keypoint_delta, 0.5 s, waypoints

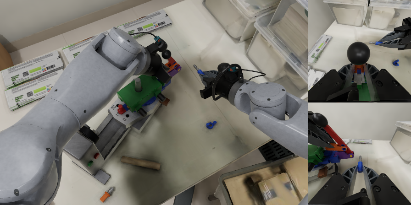R 153 686 452, -47 52 72, 84 1 54, 13. L 29 666 459, 46 79 41, 66 1 -75, 22. Camera 809, 0 89 46, 100 0 0

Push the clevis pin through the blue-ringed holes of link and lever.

R478489494491497493467496483 L500500500486500517514500484
